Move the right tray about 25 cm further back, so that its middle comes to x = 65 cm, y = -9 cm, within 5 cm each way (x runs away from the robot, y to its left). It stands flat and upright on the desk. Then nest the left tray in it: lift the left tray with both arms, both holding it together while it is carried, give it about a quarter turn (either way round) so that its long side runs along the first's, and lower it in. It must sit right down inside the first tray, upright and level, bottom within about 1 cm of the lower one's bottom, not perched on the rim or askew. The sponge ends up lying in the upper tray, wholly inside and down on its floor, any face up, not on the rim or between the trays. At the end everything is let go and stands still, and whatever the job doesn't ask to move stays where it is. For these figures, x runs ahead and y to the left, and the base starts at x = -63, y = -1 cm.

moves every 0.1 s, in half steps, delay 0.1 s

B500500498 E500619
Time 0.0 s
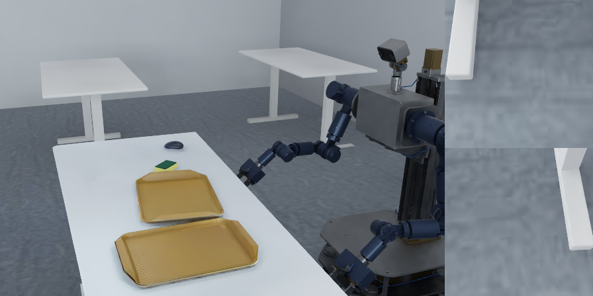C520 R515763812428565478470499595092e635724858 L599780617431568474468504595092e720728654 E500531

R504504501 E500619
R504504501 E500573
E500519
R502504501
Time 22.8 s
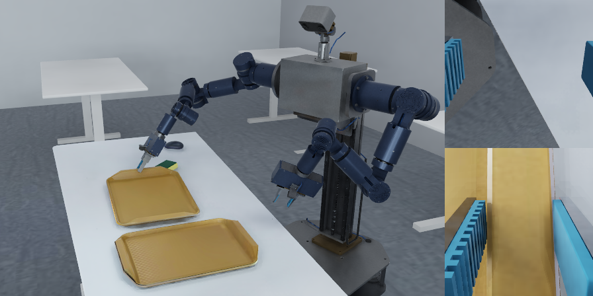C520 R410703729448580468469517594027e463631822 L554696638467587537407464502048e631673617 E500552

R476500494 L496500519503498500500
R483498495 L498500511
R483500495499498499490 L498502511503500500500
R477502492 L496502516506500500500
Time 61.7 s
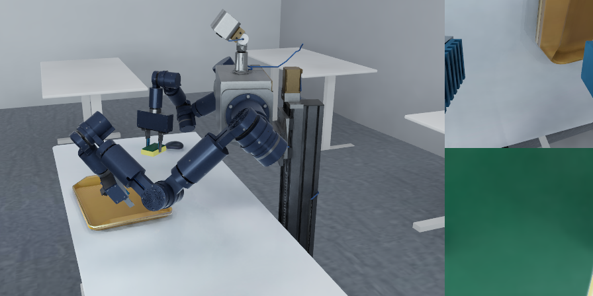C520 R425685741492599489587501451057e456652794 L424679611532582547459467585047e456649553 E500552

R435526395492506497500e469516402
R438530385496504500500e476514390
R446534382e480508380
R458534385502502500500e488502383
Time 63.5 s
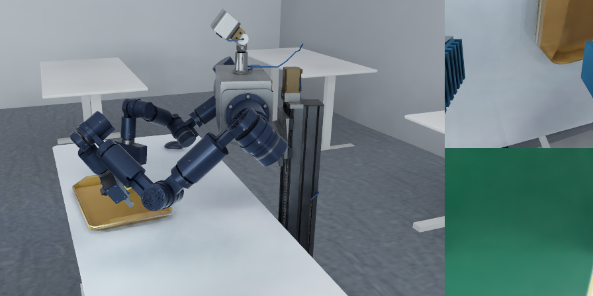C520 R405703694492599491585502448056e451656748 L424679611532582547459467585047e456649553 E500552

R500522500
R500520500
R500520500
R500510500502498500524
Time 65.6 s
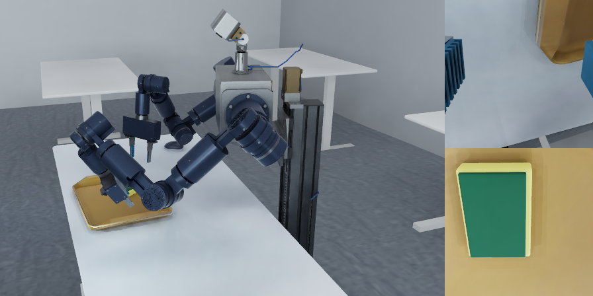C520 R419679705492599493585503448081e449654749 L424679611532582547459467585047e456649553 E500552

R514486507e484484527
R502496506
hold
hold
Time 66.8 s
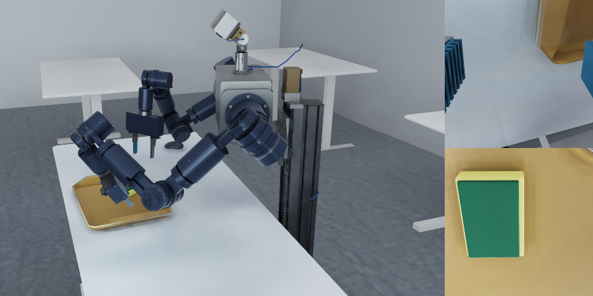C520 R421676706492599492585503448081e447651751 L424679611532582547459467585047e456649553 E500552

hold
hold
hold
hold
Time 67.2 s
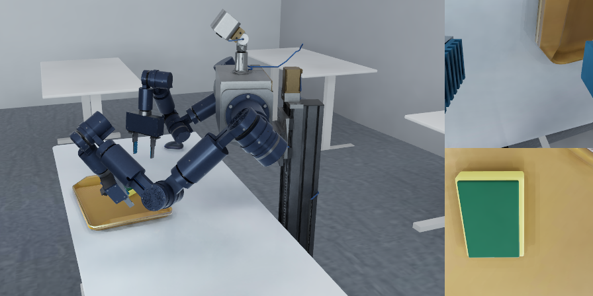C520 R421676706492599492585503448081e447651751 L424679611532582547459467585047e456649553 E500552

done
